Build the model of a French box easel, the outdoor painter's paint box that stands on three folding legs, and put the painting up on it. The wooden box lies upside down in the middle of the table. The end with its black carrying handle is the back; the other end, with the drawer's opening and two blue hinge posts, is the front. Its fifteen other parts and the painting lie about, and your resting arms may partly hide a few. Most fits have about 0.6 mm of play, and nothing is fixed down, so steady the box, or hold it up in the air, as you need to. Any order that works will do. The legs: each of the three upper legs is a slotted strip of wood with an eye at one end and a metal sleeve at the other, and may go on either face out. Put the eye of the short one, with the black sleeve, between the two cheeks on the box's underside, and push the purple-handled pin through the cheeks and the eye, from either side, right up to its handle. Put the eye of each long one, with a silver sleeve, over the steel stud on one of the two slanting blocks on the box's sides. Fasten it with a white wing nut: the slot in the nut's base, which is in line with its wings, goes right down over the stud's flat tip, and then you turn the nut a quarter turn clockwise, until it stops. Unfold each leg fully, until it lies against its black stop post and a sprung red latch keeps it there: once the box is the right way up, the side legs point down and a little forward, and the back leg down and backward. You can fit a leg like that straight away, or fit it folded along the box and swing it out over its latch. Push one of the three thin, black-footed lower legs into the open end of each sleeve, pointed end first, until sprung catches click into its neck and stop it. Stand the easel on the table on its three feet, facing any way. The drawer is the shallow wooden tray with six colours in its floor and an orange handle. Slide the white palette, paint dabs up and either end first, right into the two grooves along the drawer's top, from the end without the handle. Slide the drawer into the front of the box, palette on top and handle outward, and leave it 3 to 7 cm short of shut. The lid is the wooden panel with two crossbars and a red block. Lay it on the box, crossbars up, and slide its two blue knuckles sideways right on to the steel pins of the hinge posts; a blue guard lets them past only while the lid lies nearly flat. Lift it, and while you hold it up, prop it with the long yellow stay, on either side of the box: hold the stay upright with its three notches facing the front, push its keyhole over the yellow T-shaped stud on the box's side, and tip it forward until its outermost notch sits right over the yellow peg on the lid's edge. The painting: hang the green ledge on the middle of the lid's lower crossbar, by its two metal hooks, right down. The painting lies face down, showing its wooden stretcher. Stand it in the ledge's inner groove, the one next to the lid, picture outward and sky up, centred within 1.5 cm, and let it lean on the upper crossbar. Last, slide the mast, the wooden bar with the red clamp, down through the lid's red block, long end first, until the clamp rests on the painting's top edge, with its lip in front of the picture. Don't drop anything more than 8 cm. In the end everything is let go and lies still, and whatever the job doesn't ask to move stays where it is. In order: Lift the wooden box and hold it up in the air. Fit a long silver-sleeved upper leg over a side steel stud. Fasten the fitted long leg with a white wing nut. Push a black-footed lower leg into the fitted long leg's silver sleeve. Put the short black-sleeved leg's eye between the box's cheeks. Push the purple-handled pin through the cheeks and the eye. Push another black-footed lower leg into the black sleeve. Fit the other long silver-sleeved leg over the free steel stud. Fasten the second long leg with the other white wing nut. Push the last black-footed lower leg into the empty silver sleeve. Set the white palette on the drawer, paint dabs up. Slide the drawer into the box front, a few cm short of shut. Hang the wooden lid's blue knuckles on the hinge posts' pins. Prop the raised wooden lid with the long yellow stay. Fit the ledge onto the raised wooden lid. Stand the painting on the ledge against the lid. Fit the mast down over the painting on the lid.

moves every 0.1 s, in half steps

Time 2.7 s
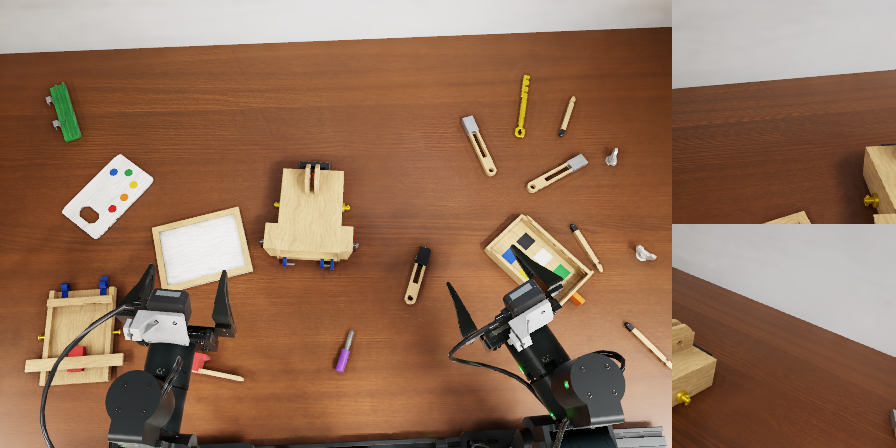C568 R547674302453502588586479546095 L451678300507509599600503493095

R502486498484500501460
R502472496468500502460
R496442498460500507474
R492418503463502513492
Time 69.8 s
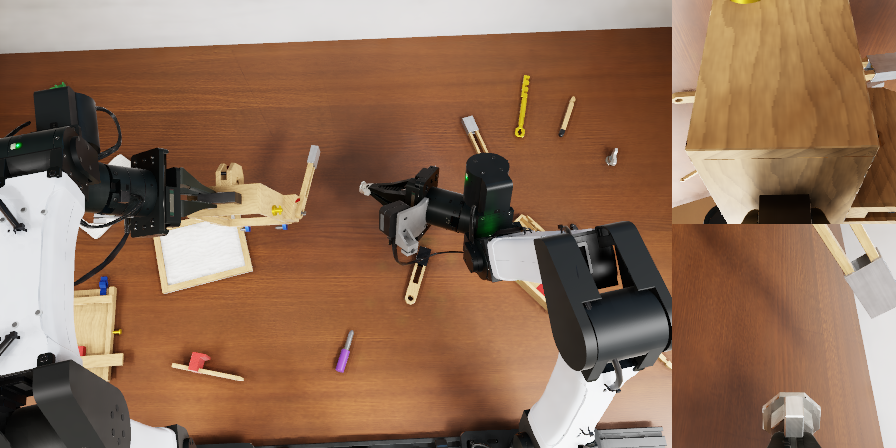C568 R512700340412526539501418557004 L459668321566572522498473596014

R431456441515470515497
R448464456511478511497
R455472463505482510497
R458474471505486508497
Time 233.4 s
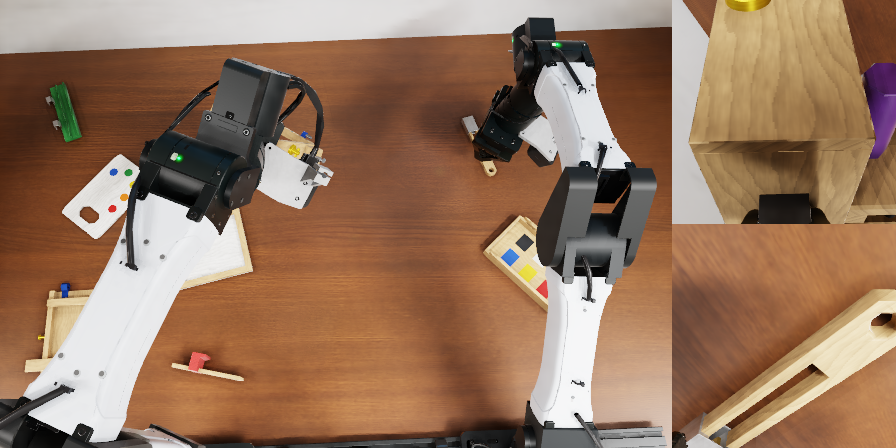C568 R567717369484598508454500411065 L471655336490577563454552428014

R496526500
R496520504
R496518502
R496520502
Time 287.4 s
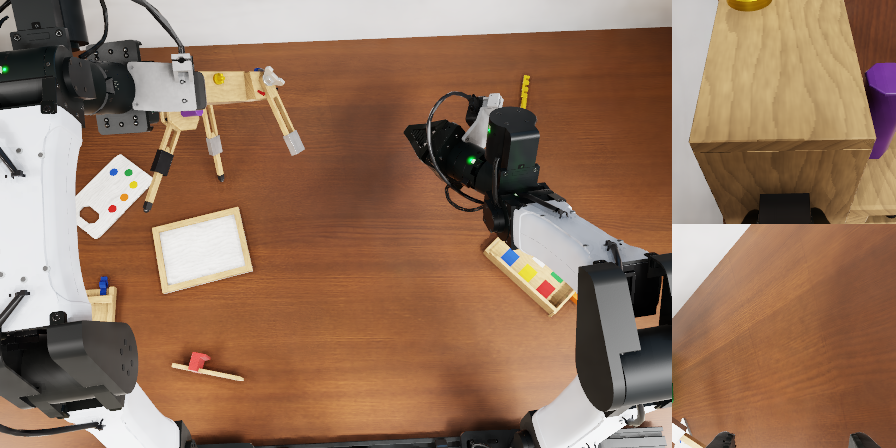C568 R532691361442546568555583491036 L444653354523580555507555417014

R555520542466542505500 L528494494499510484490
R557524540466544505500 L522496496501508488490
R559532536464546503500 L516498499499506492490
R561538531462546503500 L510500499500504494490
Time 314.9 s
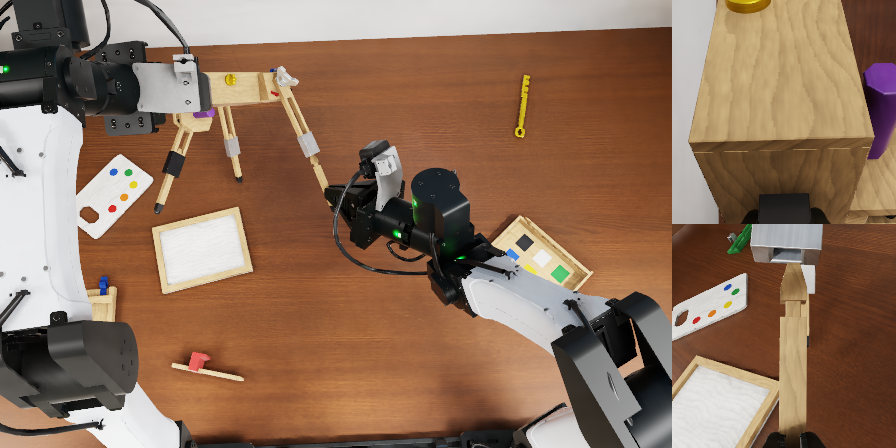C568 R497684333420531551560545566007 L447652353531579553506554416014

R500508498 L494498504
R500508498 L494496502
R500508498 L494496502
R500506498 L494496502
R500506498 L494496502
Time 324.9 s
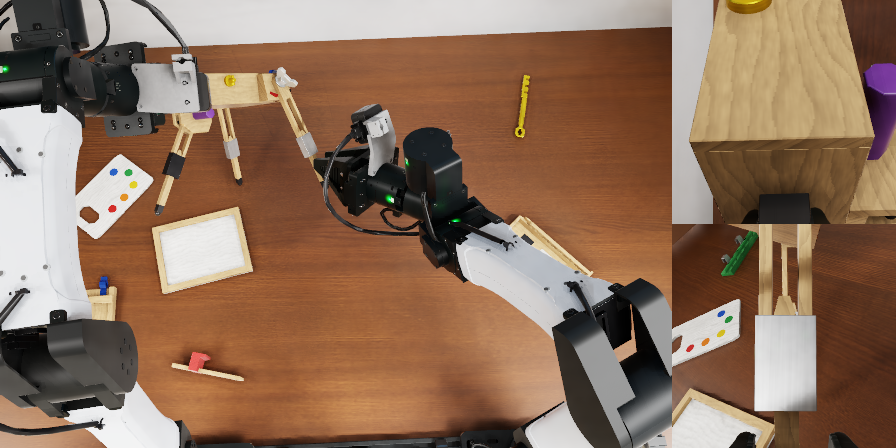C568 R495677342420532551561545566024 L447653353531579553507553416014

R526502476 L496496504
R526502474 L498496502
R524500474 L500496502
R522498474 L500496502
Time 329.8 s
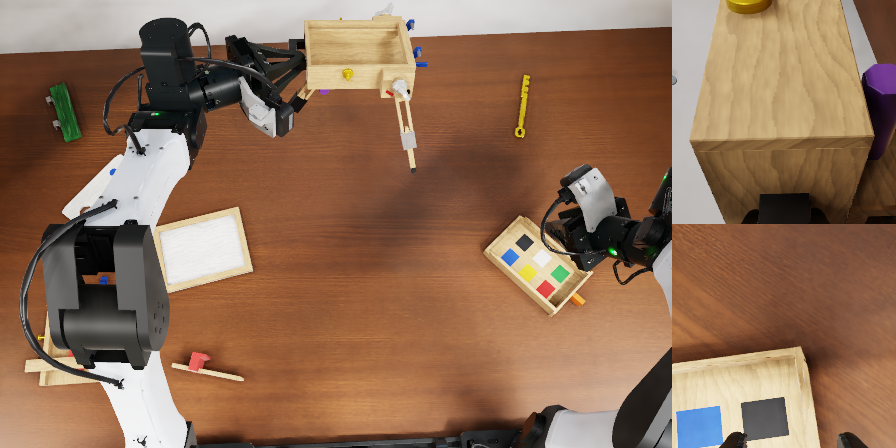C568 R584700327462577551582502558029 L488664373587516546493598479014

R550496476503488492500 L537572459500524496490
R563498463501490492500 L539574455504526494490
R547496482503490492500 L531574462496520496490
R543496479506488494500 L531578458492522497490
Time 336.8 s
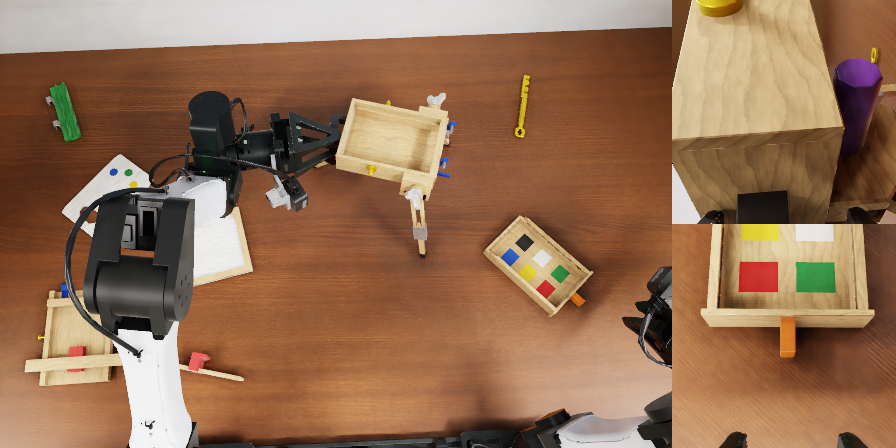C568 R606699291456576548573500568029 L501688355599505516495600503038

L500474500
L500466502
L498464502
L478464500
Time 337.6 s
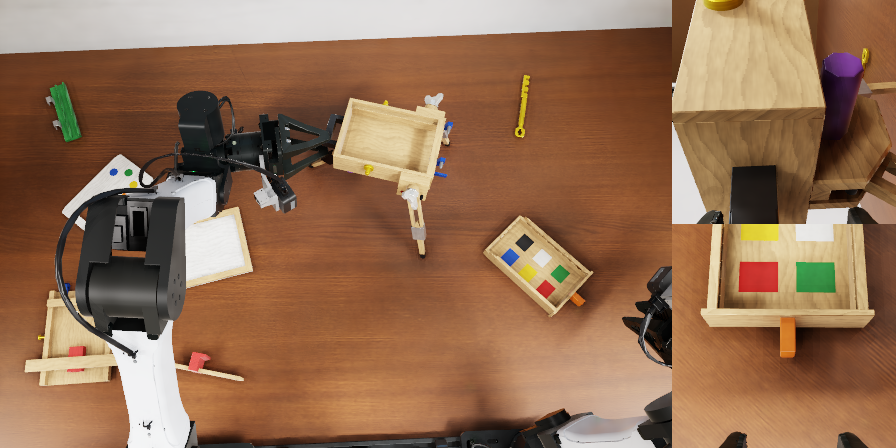C568 R606699291456576548573500568029 L496689354599505515495600499039

L467466492508498497500
L467468492506498500500
L468466496506500500500
L470462496510500499500
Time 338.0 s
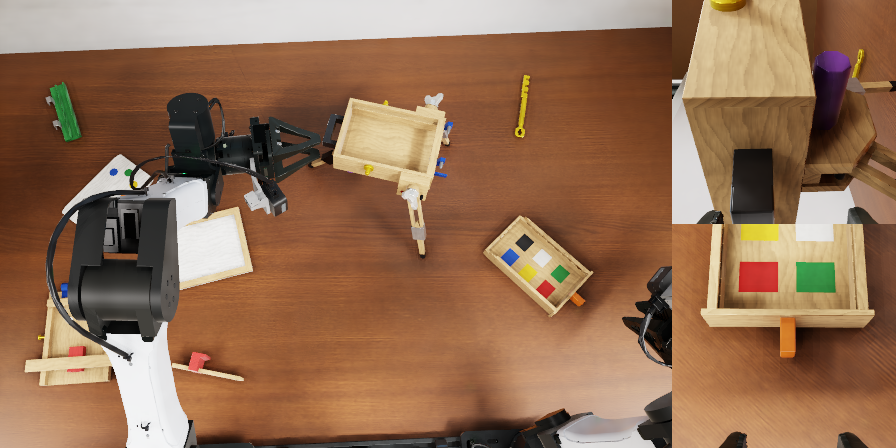C568 R606699291456576548573500568029 L493689353599505515495600497039

L472462498512500499500
L472464498510500499500
L476464498510500499500
L480462500512498499500
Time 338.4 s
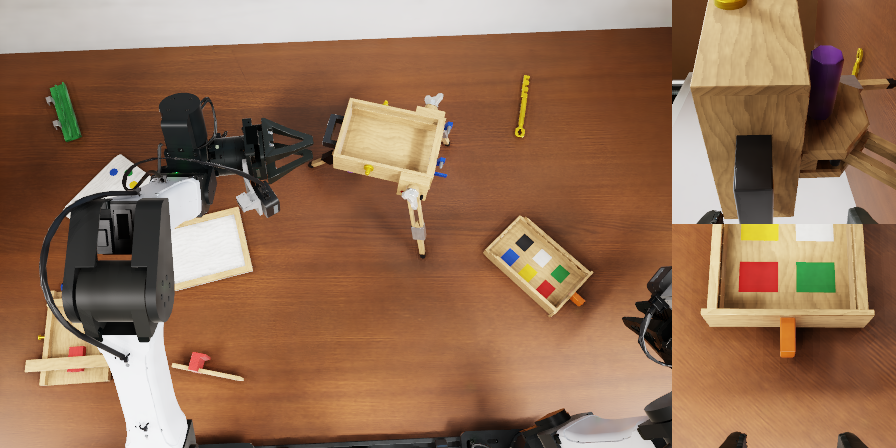C568 R606699291456576548573500568029 L490689353599505515496600498039

L486462501510498499500
L488464501508498499500
L488466501508498499500
L488466501508498499500
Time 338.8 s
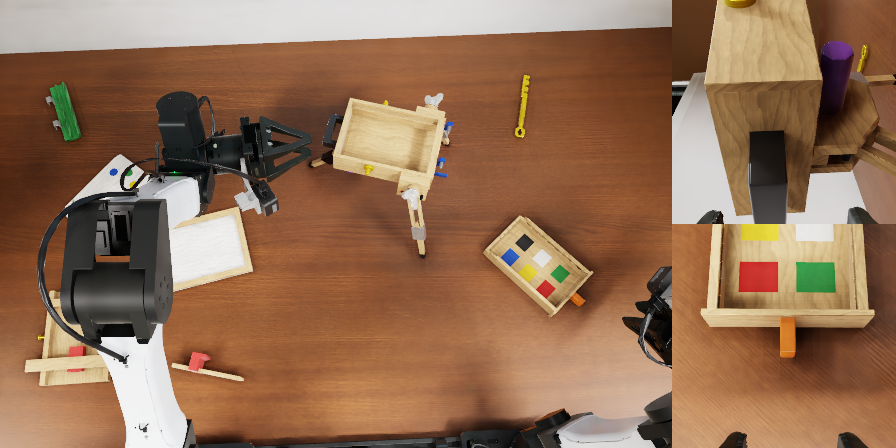C568 R606699291456576548573500568029 L490687353599504515496600500039

L490472501
L494484500
hold
hold
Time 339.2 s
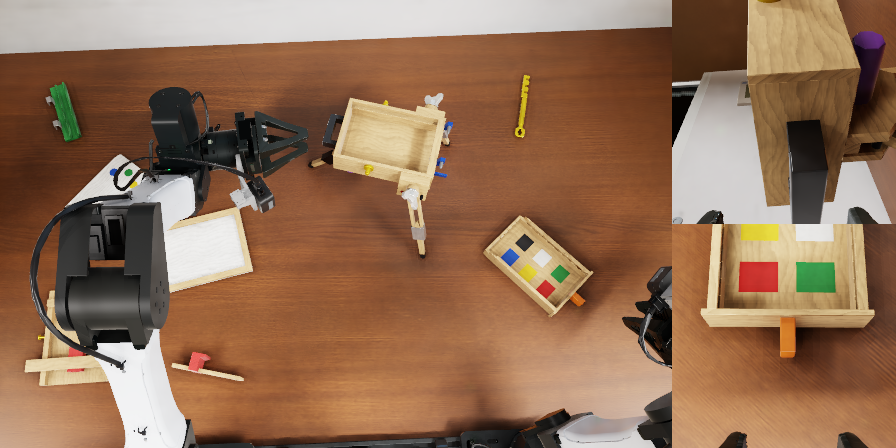C568 R606699291456576548573500568029 L489684353599504516496600503039

hold
L483498515484492499491
L468494530470484500491
L459494543460478501495
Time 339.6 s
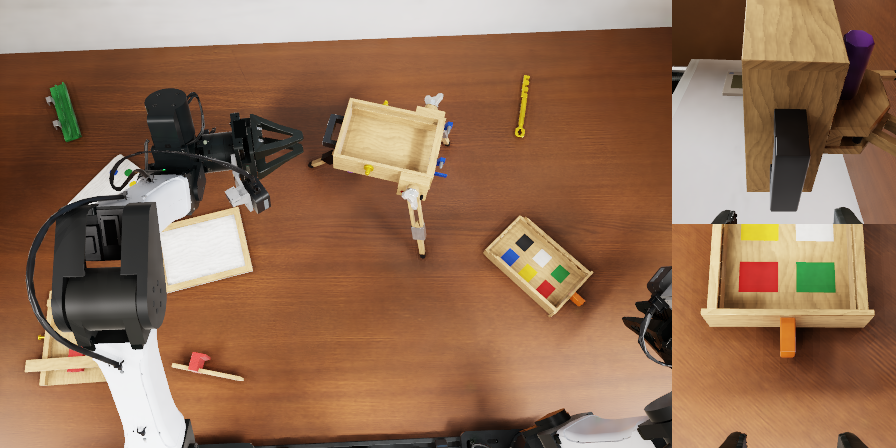C568 R606699291456576548573500568029 L486686354598505518497599489031

L458484557464474503500
L461480561466470503500
L461484561464470503500
L458492559460468501500
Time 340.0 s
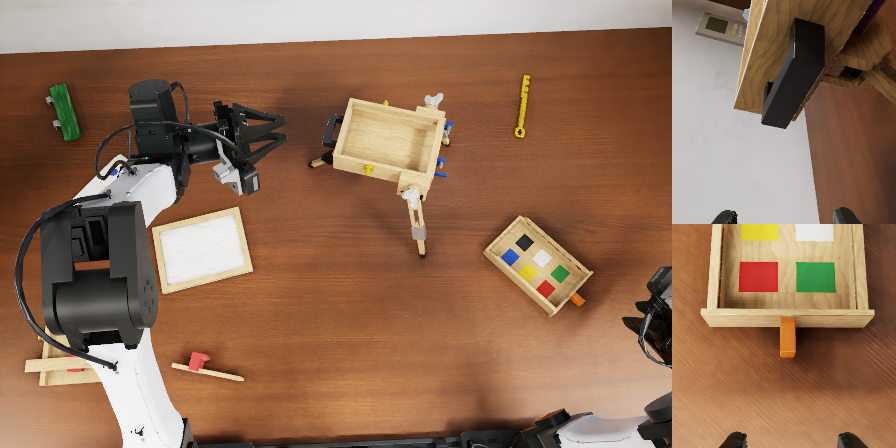C568 R606699291456576548573500568029 L479686360595511528499594466030

L456492559462468501500
L456498555460466501500
L456500553458466501500
L454502552460466501500
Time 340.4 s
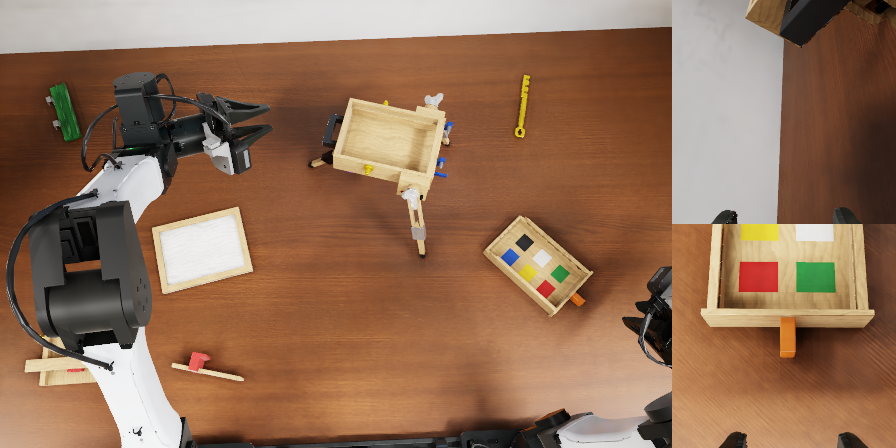C568 R606699291456576548573500568029 L473687365591518538506583445030

L452500552462466501500
L452502550462466499500
L449504548460466499500
L449508544460466497500
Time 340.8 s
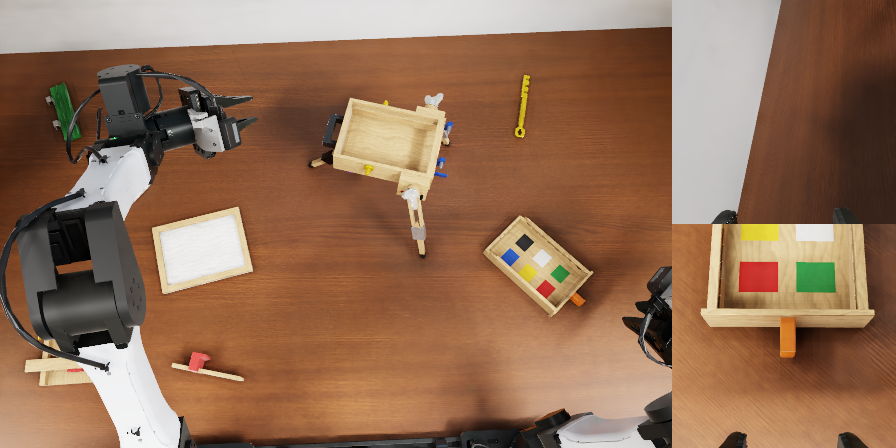C568 R606699291456576548573500568029 L466687370584526547517569429030

L447512542460466499500
L447516538460464497500
L447518536460464497500
L446522532458464497500
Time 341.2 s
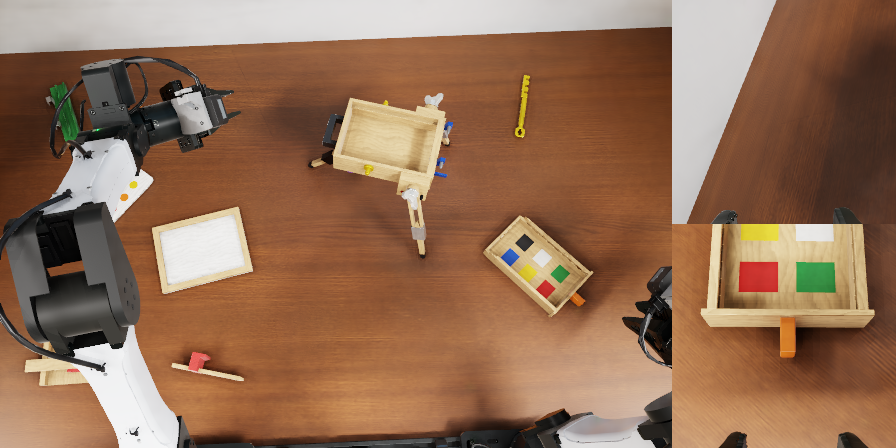C568 R606699291456576548573500568029 L459688372577535553531551420030

L444522532458464497500
L444524530462462497500
L442528528460462497500
L444534522458462495500
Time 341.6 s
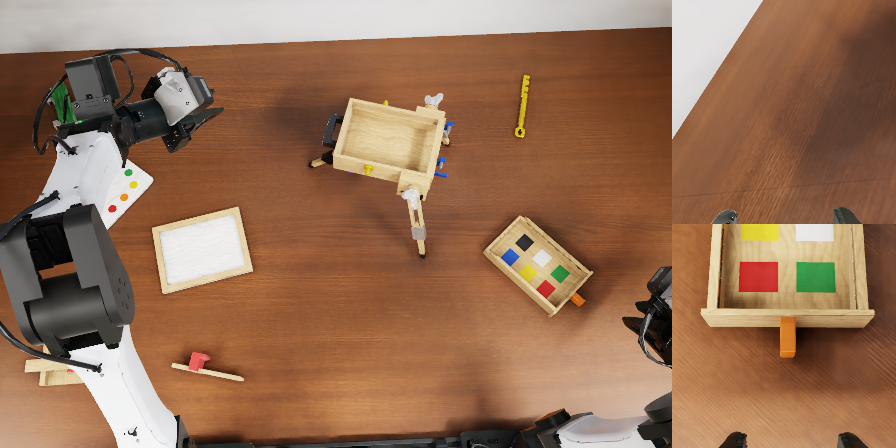C568 R606699291456576548573500568029 L451689374569545556547531417030

L442530524460462497500
L441534519460460495500
L439538517460460495500
L439542513458460495500
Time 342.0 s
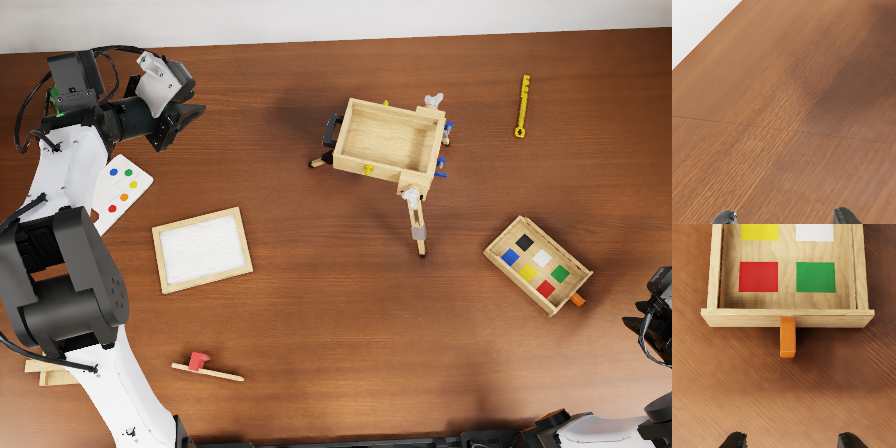C568 R606699291456576548573500568029 L443690374561554558563512423030

L439540513460460497500
L440540509460460497500
L440540505460458497500
L438540503462458497500
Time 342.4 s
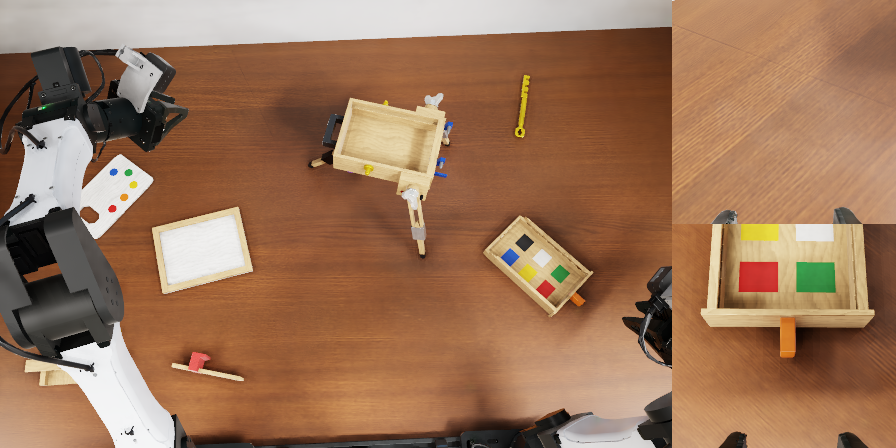C568 R606699291456576548573500568029 L436692372552564557577495436030

L436538501462458497500
L438538499462458497500
L438538497462456499500
L439538493464456499500
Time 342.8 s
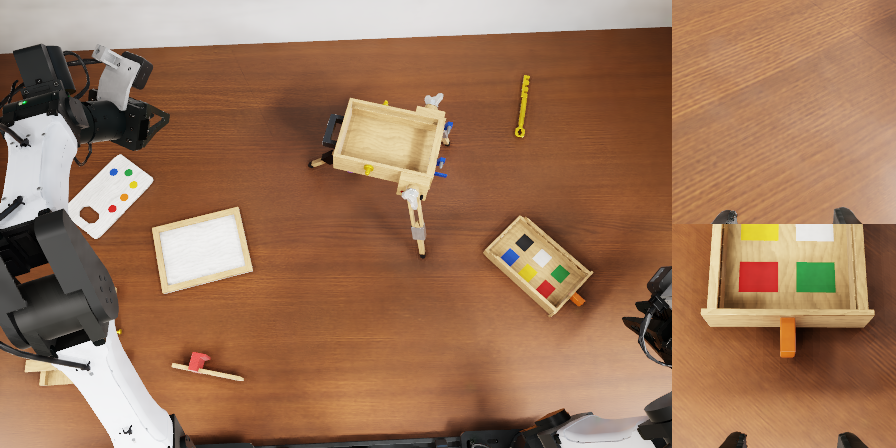C568 R606699291456576548573500568029 L428694370543573553588481455030

L439536489464456499500
L437536485464456499500
L437534485464456501500
L439532483464456501500
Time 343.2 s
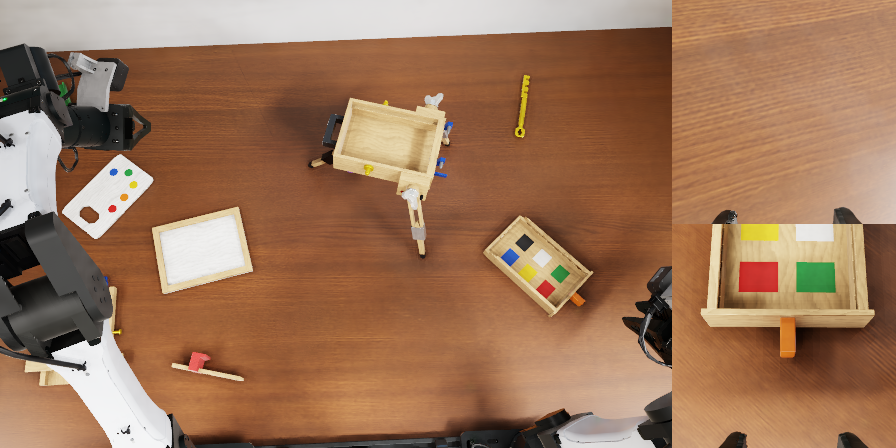C568 R606699291456576548573500568029 L420695365534581547594472479030

L438532481464454503500
L438530477466454503500
L438530475466454505500
L438530471464454505500
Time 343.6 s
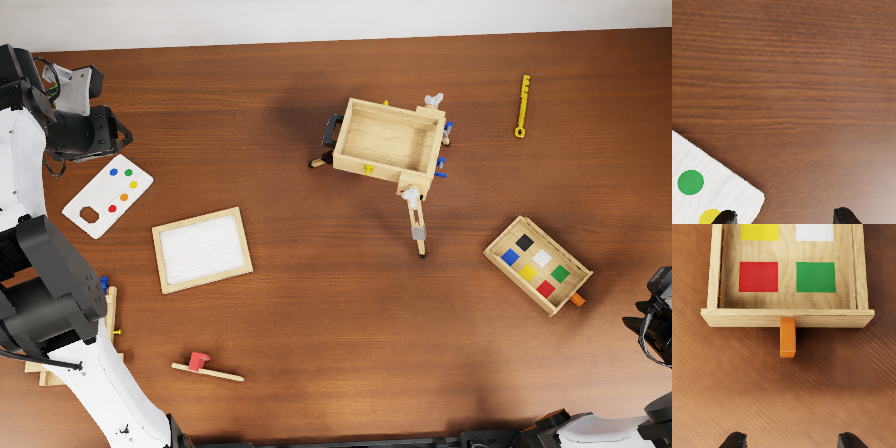C568 R606699291456576548573500568029 L413696360526588539595470506030

L439528469464454505500
L442526470468456506500
L446526474473460508500
L452524478475466508500
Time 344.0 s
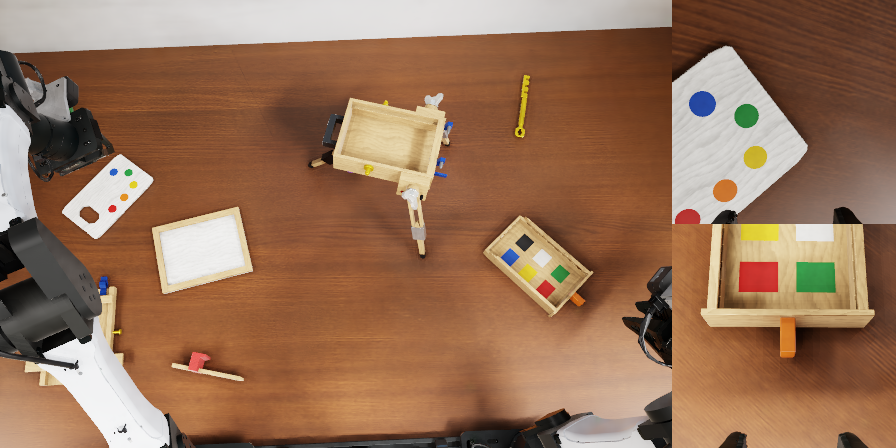C568 R606699291456576548573500568029 L407696354519593530591472530030

L465524489483478507500
L469524492485482507500
L471524490485484507500
L471524488485484507500
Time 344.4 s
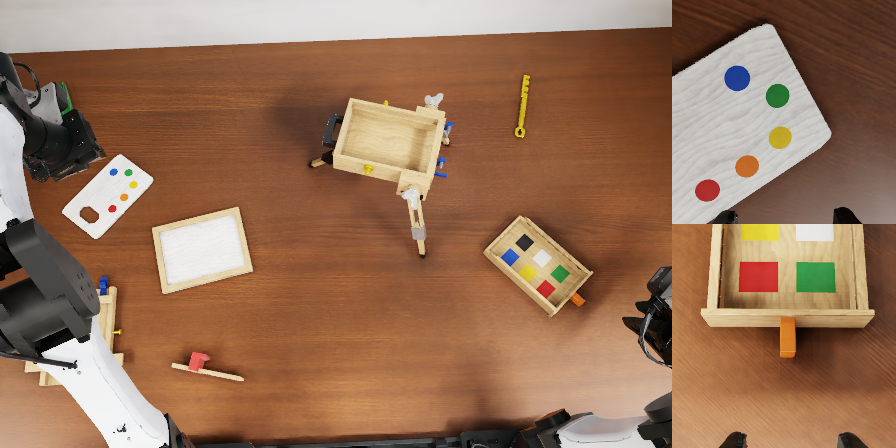C568 R606699291456576548573500568029 L404696351515595527588475540030

L471524488485484507500
L471524488485486507500
L471522490485486507500
L473522492486488507500
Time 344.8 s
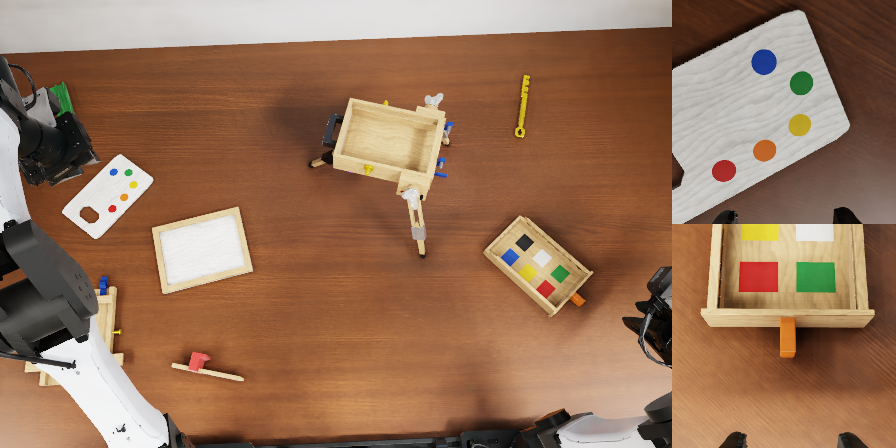C568 R606699291456576548573500568029 L403696349513596523585477548030

L478524496488492507500
L482524499490496507500
L484524501492500505500
L484522501492500505500
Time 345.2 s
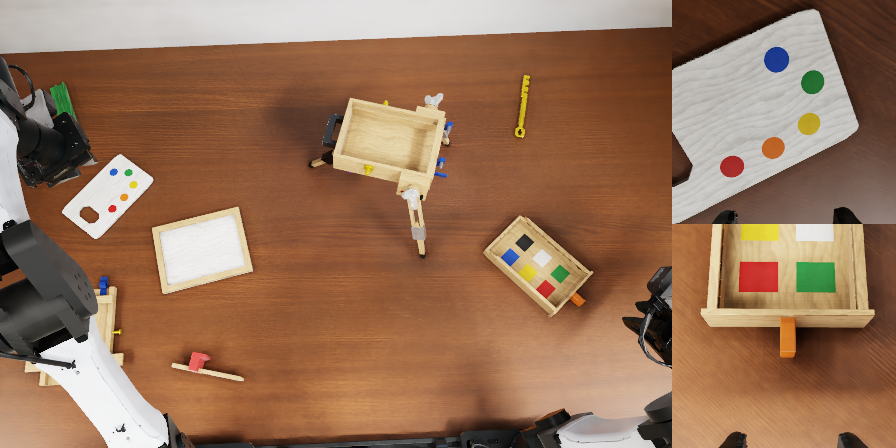C568 R606699291456576548573500568029 L402696349512597522584478550030

L484524501492500505500
L488522501494500504500
L492512501
L496502500
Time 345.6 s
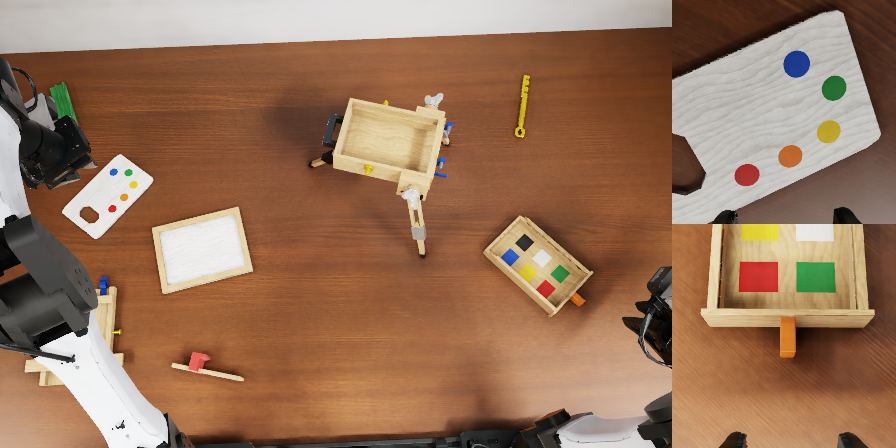C568 R606699291456576548573500568029 L400699348511598519584481551030

L498498502
hold
hold
L487496485492488503500
L473494466484474503500
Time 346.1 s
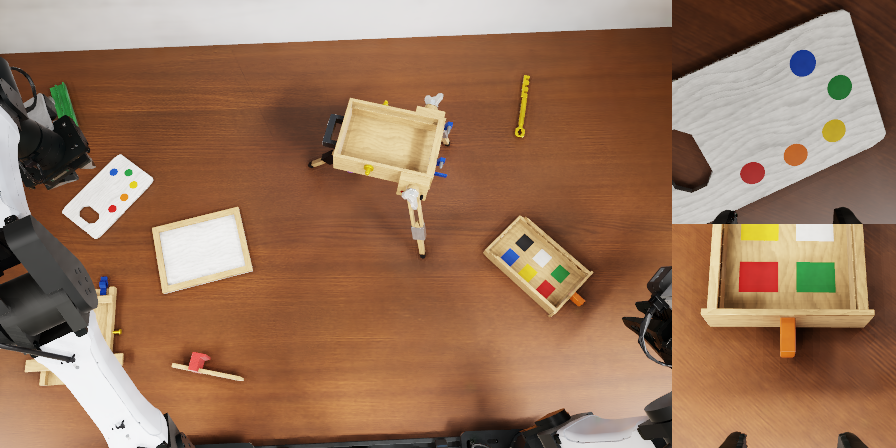C568 R606699291456576548573500568029 L399698347509598517583483553030

L464494455478464506500
L465498457478462506500
L471500462481464507500
L482502477488476505500
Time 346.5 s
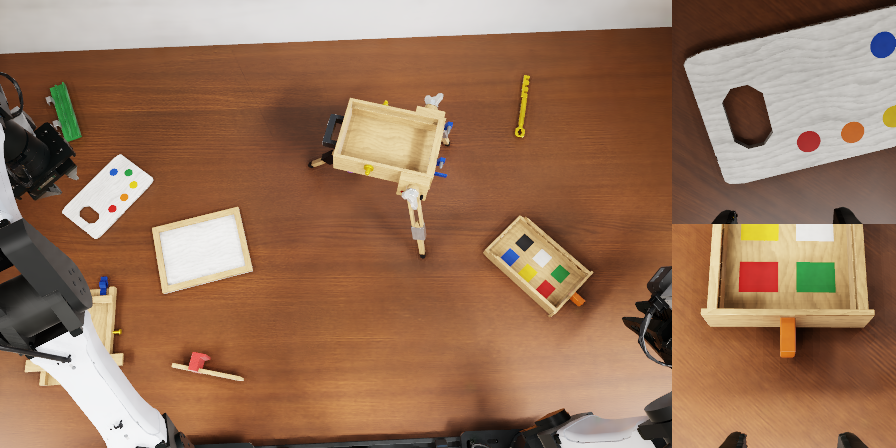C568 R606699291456576548573500568029 L394697341504600509573491567030

L484502479490478505500
L488502479490480503500
L488502477488482503500
L488500479490482503500
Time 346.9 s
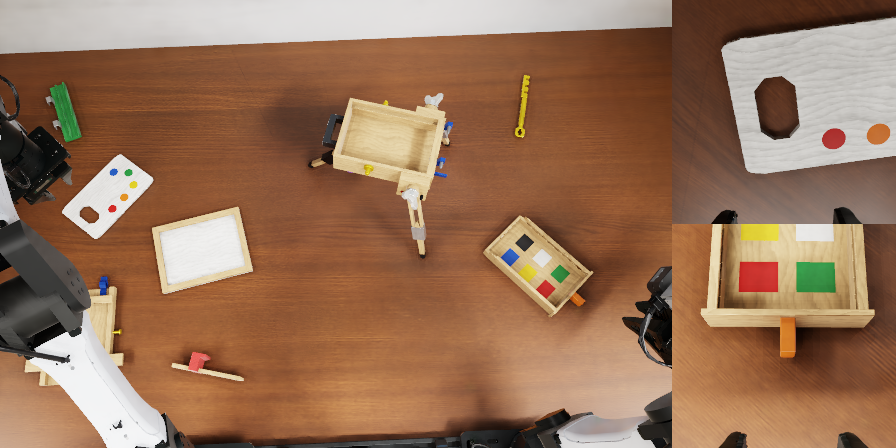C568 R606699291456576548573500568029 L393697339502600505568495573030

L489502481490484503500
L488504479490484503500
L489504481492484503500
L493504485494488502500
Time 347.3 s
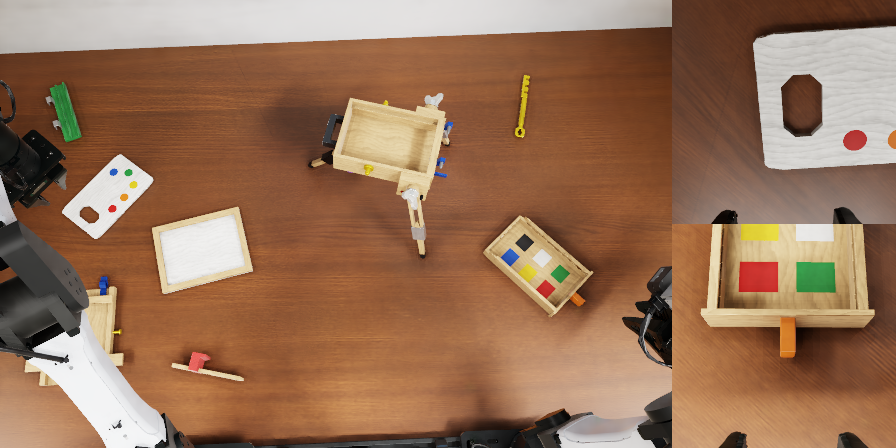C568 R606699291456576548573500568029 L391696337500600502563499578030

L497504488494492500500
L501504490494496500500
L501504492
L502504494
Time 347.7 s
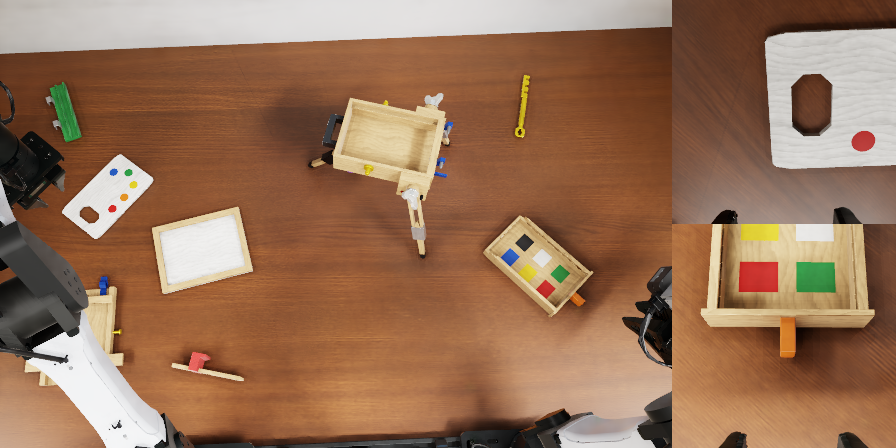C568 R606699291456576548573500568029 L390696336500600500562500579030

L502504496
L504504496
L502504498
hold
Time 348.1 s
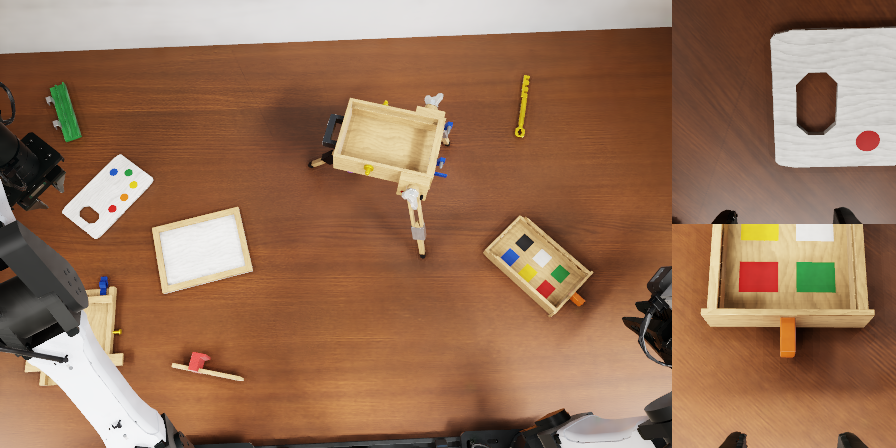C568 R606699291456576548573500568029 L390697335500600499561501579030

hold
hold
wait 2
R489524511 L502528500
R476548524 L500556502
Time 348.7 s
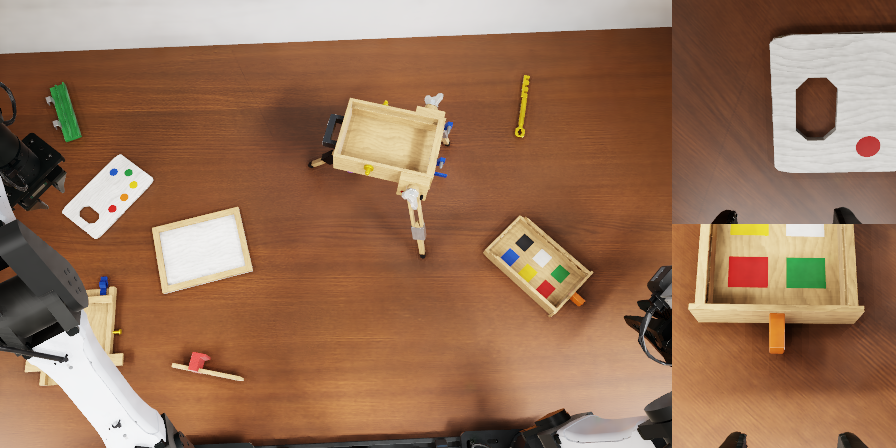C568 R608701293458577549573496568029 L390699336499600500561501579030

R458568531 L504580494
R446570530495500512500 L507582489
R455548517495504514500 L507556487
R459542515495504514500 L507550489
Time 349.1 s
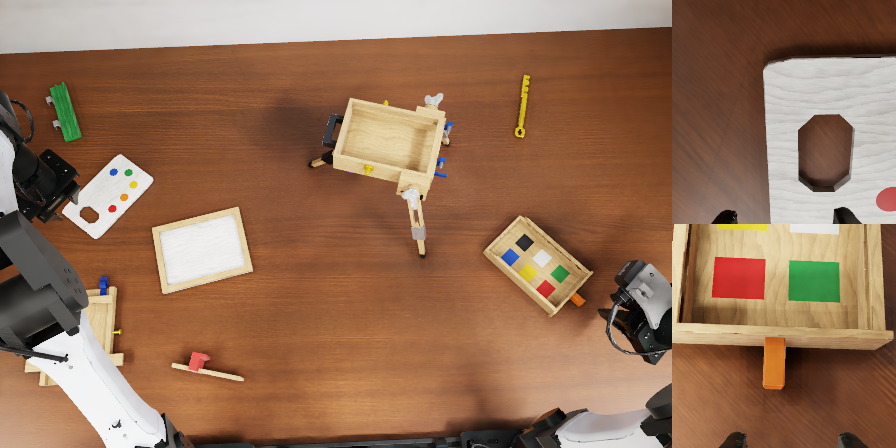C568 R603711297458577547572497569029 L390710336499600500561501580030

R463540519499504510500 L504550494
R461542521499504510500 L505556490
R463530511499504512500 L507548487
R468524506499504512500 L507536487
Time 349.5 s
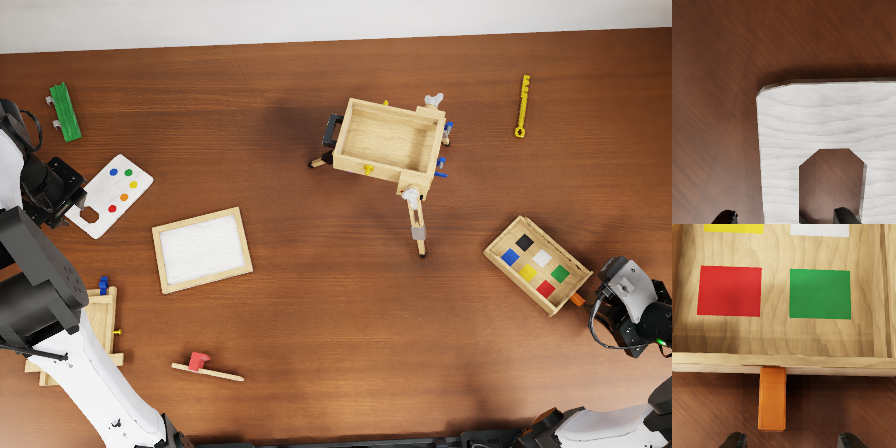C568 R601716300458578547572498569029 L390716336499600500561501580030

R472522506499502512500 L505526492
R472522504499502510500 L505524492
R474522504501502510500 L505524492
R476516502501502510500 L507522489
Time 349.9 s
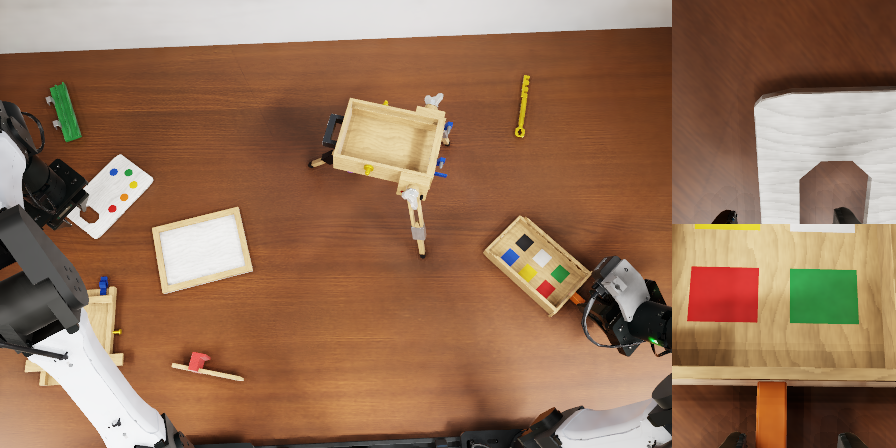C568 R600719301458578547573499568029 L390718336499600500561501580030

R476510500501500510500 L505522490
R478504500501500508500 L505524490
R480504500503500508500 L505526492
R480504500503500508500 L507526491
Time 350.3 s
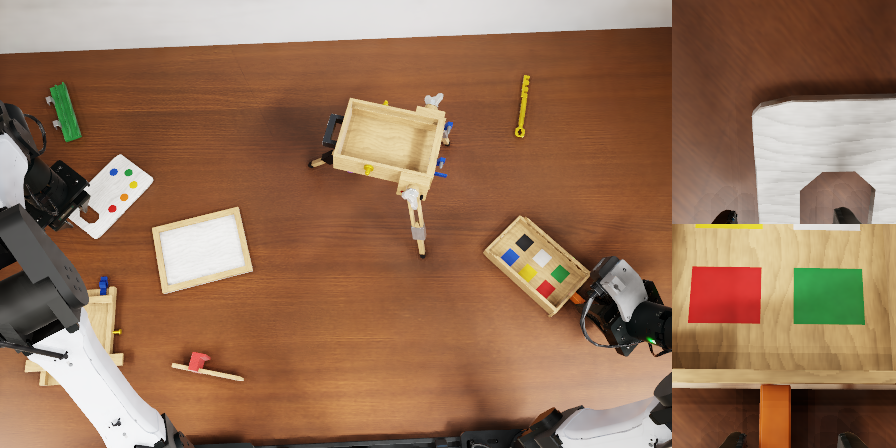C568 R599720301457578547573499568029 L390719336499600500561501580030

R480504500503500508500 L507528489
R484502501502500506500 L505526490
R490500501 L505522490
R494500500 L507518489
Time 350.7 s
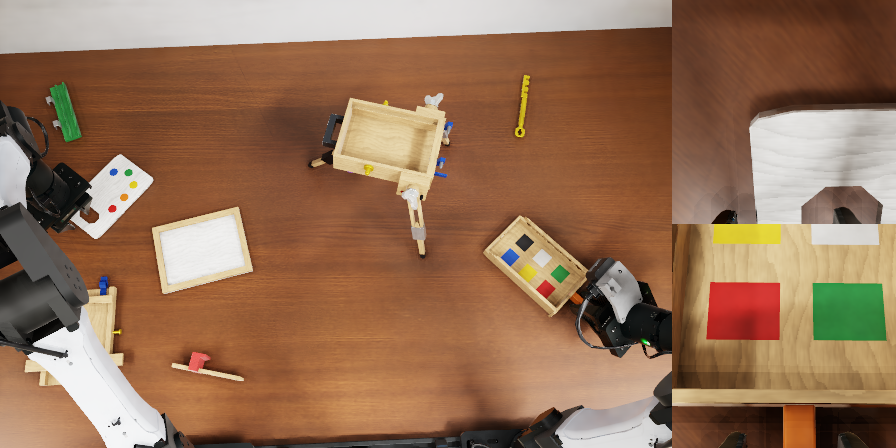C568 R597720301455576547573501568029 L390721336499600500561501580030

L505516492
L505514492
L506510494
L504506496
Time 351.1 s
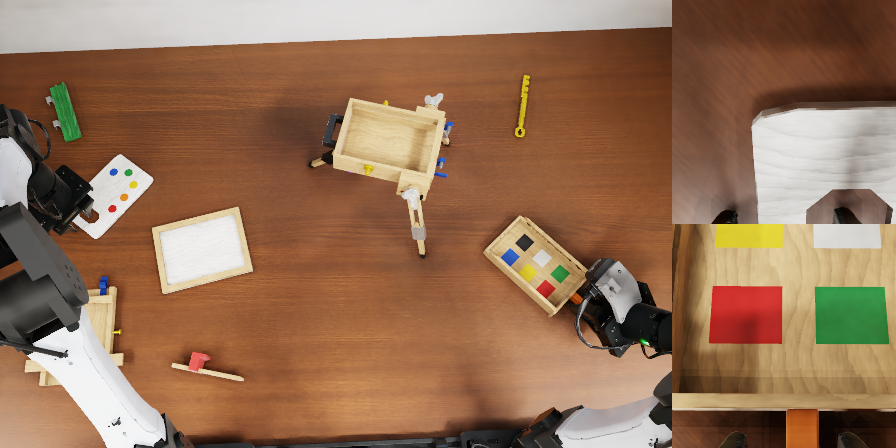C568 R597720301455576547573501568029 L390722335500600499561501580030

L504506496
L502506496
L502506494
L502506496
L504506496
L504506496
L504506496
L502506496
L502506496
R502500500500500500471 L504506496500500498469
R502500500500500500471 L504506496500500500469
R502500500500500500491 L504506494498500498487
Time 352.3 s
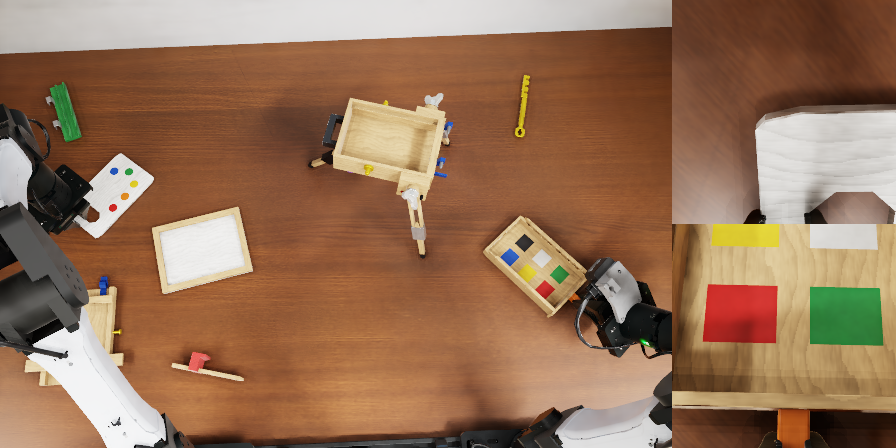C568 R597720301455575548573501568008 L390722336499600500561500580013

R502500502500500500493 L503506492498500498487
R502500502500500500493 L504506494498500498487
R502500502500500500493 L504506494
L504506494
L504506494
L504506494
L504506494
L504506494
L504506494
L504508494
L504506494
L504506494
L504506494
L504506494
L504506494
L504506494
R502476500 L505482492
R502452500 L505458492
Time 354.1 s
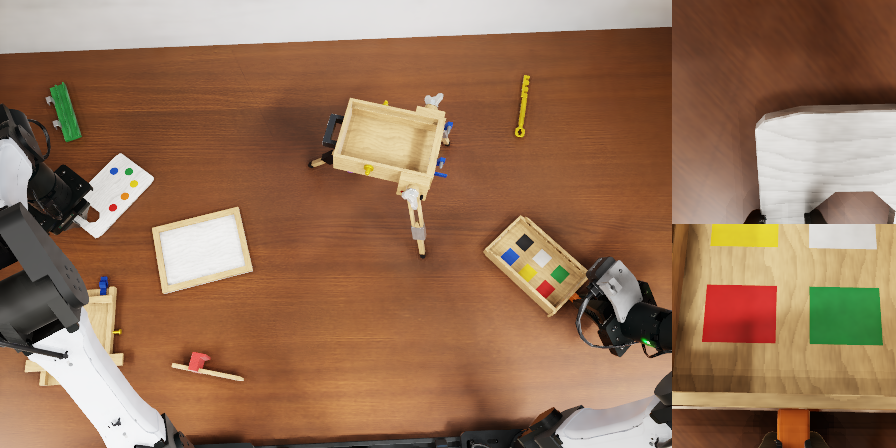C568 R596719301454575547573503568008 L391722335500600499561501580013

R505428492502496496493 L530448498498508498490
R515412489505494492493 L551436512502518502490
R521412484507492489493 L564428523506524504490
R507416487509486489493 L582424530510532505490
